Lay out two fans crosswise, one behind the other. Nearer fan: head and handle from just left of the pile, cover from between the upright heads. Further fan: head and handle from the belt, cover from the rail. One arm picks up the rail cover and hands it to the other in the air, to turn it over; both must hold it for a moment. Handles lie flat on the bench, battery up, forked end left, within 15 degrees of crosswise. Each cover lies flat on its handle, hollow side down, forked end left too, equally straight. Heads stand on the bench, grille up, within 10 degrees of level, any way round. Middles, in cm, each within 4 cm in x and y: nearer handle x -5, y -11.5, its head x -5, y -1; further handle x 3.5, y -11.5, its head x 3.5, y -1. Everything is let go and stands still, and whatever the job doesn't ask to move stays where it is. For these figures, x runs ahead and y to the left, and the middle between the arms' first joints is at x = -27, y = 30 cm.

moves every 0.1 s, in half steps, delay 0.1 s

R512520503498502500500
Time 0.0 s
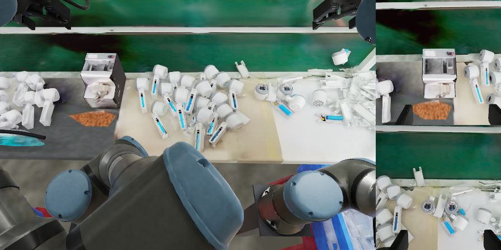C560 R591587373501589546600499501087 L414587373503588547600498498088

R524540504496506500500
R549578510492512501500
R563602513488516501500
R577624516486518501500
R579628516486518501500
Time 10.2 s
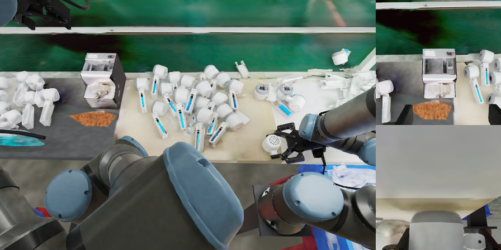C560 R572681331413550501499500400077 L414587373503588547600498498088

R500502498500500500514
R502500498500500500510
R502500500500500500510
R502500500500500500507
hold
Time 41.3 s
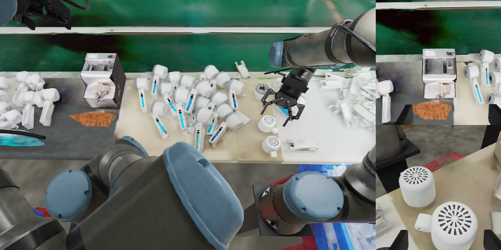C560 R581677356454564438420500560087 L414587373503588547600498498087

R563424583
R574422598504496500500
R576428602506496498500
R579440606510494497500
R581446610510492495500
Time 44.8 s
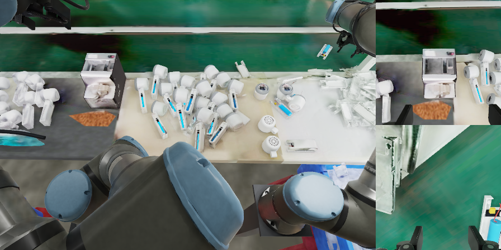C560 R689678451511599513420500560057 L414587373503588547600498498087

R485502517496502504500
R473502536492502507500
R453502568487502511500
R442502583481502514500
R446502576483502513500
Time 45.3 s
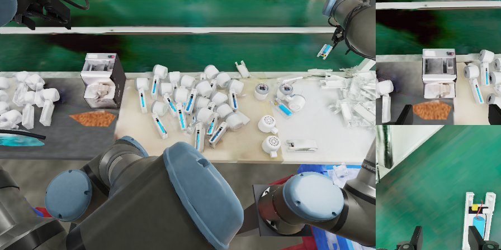C560 R685678457507599509421500561057 L414587373503588547600498498087

R458504557487502511500
R480504528494500506500
R493502513
hold
hold
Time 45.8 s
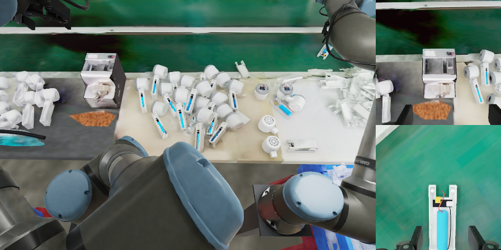C560 R676679469499600500421500562057 L414587373503588547600498498087

hold
R502522498
R502544498
R502556498500502498500
R502550498
R502538498
R498530500
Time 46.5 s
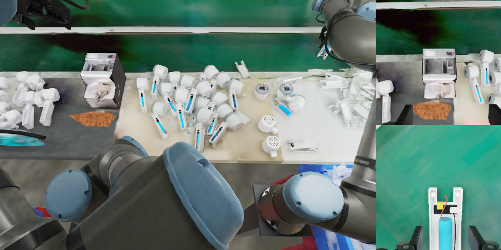C560 R677687468500600500422500562057 L414587373503588547600498498087

R498516500500500500460
R498508500500500500460
R498502500500500500460
R500500502500500500460
R500498502500500500460
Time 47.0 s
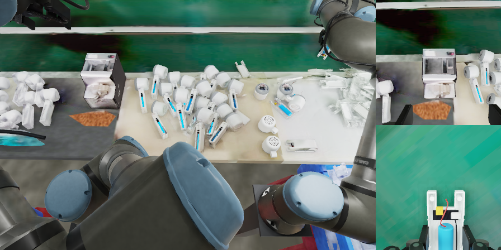C560 R677690468500600500422500562041 L414587373503588547600498498087

R500500502500500500460
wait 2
R496476496
R493452491500502502490
R473424458500510504490
R456414427500518506490
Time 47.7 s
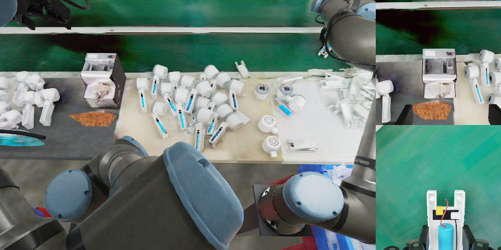C560 R676687467500600500422500562041 L414587373503588547600498498087

R438416397500524506490
R431424391501526508490
R426436381499526508490
R426440381499528508490
R424448380498528506490
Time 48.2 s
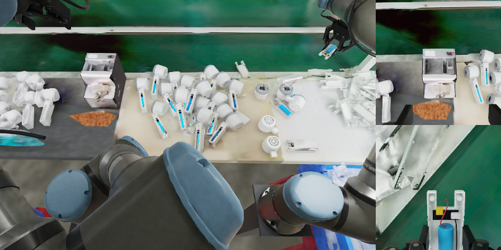C560 R663671446494600500434496575041 L414587373503588547600498498087

R424452378500528506490
R422460376498528504490
R422468374498528504490
R422478374498530500490
R422484374498530500490
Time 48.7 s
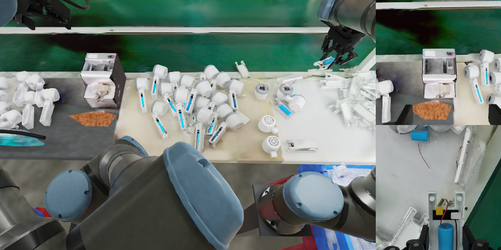C560 R643662414489599499455496589041 L414587373503588547600498498087

R422494374498530496490
R422502374498528496490
R424512374499528492490
R424518376499528492490
R428528381499528492490
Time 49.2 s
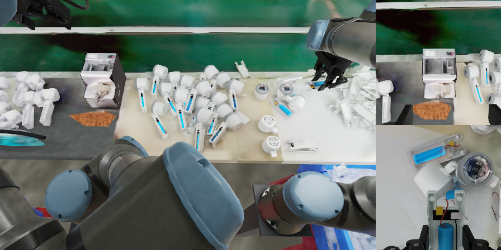C560 R627662388492600500474498597041 L414587373503588547600498498087

R431532385499526492490
R440542398499524492490
R444550406499522492490
R456564427500518496490
R463572441502514496490
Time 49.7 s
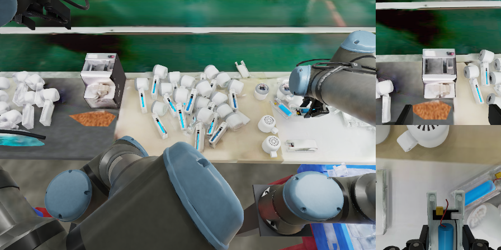C560 R611672360499600500496500600041 L414587373503588547600498498087

R479566468502508498490
R491556483
R500538498
R500530498
R500516500
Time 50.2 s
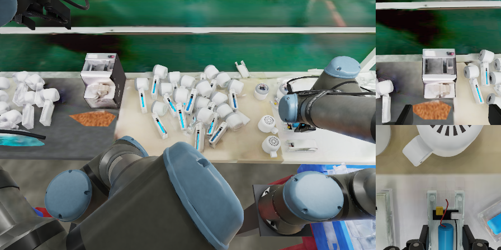C560 R607685355500600500501500600041 L414587373503588547600498498087

R500508498
R500500500500500500514
R500500498500500500514
R500500500500500500514
R500500500500500500509
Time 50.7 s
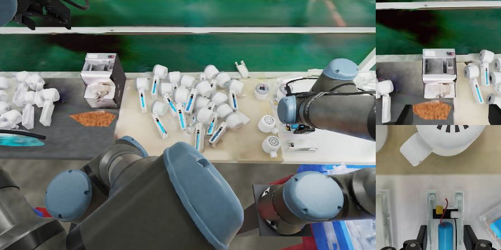C560 R607686354500600500501500600051 L414587373503588547600498498087

hold
hold
R500476502500498500500 L519510507498500500469
R500454502498496500500 L537520511498498500469
R503432516493472509500 L574540524496496498470
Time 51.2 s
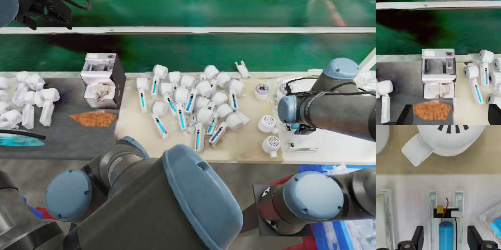C560 R607686354500600500501500600055 L415587373503588547600498498087

R508426525485450517500 L597552531494494498486
R513430539484430525500 L619564537492496499500
R513440539484426529500 L623566536492494499500
R513450541487424533500 L625568538492494499500
R513452541487424537500 L626568540492494499500
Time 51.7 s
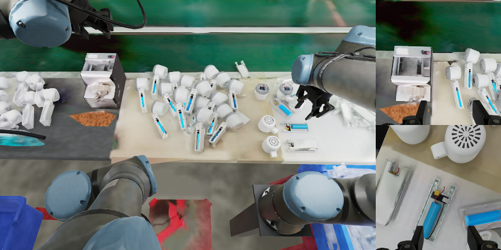C560 R608670360489599488462506592055 L437598380502590543600497502057

R513456541491426539500 L626568540492494501500
R513458541493428543500 L625568538492494499500
R512456545496434548500 L625568538492494499500
R510454549496438552500 L624566540494494498500
R506452554499450558500 L626564540494494500500
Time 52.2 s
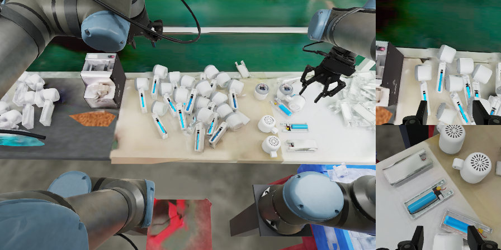C560 R611658372467589467415488552055 L469616390501593537600496508057

R506452556499456560500 L626564540492494501500
R505448560499468562500 L626564540492494501500
R503448562497474562500 L626566540492494501500
R499448564495484563500 L626566540494494500500
R497448566493488563500 L626566540494494498500
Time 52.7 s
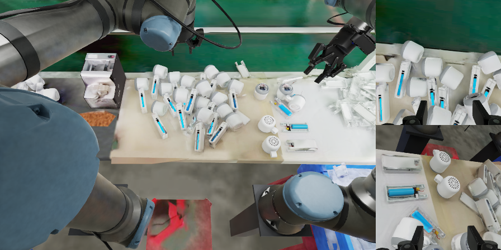C560 R612646385441565453420446527055 L498631399499595531599497513057

R495448567491496561500 L626566540494494498500
R495448567489500559500 L626566540492494501500
R495450567484504555500 L626566540492494501500
R495450567482506554500 L626568540492492501500
R496462552483506541500 L623568538492492501500
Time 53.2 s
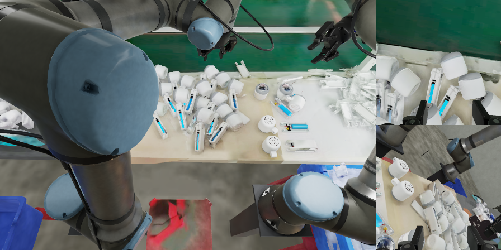C560 R611635399421531448449420530055 L524644407498596526599498517057

R497474538486506531500 L625570538492494501500
R499488518493504515500 L621572539492494501500
R501496508496502506500 L621576539492494501500
L615580537494494500500
L609584538494496500500
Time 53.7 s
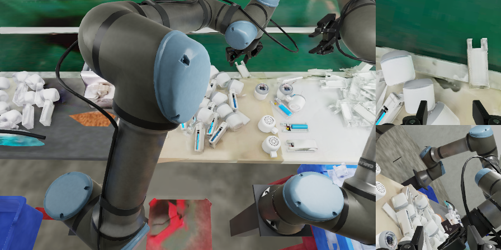C560 R610629407414509449468413539055 L555662417496598520597499523057

L578576528496496500500
L552566522
L521538508
L508516505
hold
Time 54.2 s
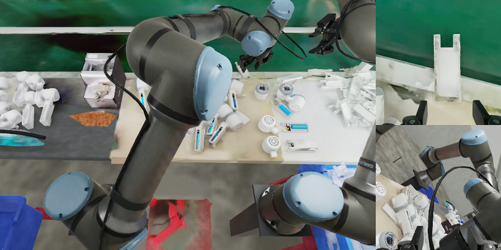C560 R610629407414508449468414539055 L569675423496598517597500525057

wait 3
L500520502
L498542504
L498552506
L496548506
L498536506
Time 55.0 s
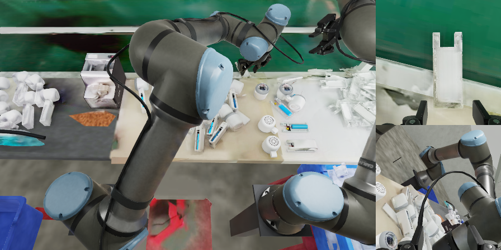C560 R610629407414508449468414539055 L569681424496598518597500525057

L496532504
L498520502
L498512500
L500506500498500500460
L500504500498500500460
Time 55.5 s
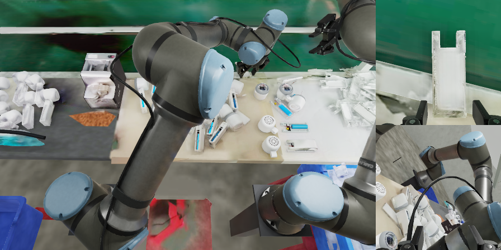C560 R610629407414508449468414539055 L568686424496598518597500525056

L500504500498500500460
L500502500500500500460
L498502500500500500460
L498502500500500500460
hold
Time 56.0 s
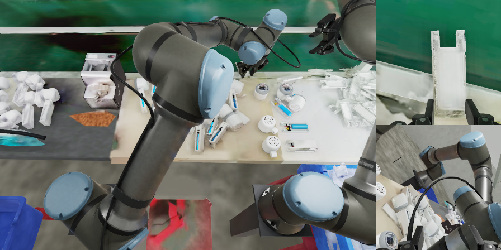C560 R610629407414508449468414539055 L568686424496598517597500525040

hold
L500478498
L502454496502498498490
L519420484513486483490
L534402475524476468490
L547404462528468454490
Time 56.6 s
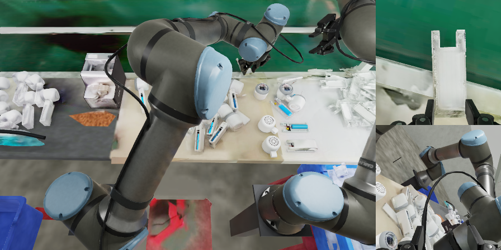C560 R610629407414508449468414539055 L570678423500598521595493530040

L549412462530466451490
L551422458528466448490
L551426458526468446490
L549428458524470442490
L549428458522472442490
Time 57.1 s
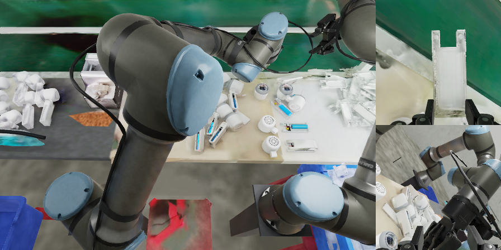C560 R610629407414508449468414539055 L581660414529584546573450546040

L549428458519474440490
L549428458517476440490
L549428458515478437490
L549428458515480437490
L547434458513484435490
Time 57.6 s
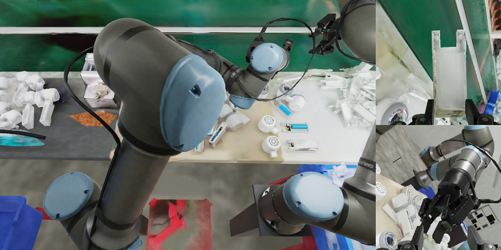C560 R610629407414508449468414539055 L591645406550559563535419547040

L547434458511486435490
L549434460509490435490
L553434462509492435490
L550446478508496447490
L546460492505498459490
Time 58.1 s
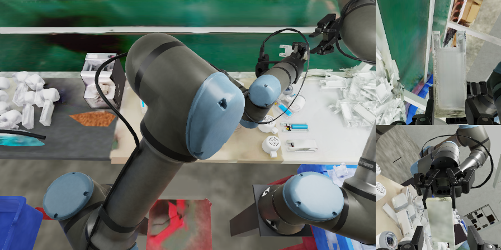C560 R610629407414508449468414539055 L602629397564522573485410541040

L526480502502498480490
L512490499501500490490
hold
hold
hold
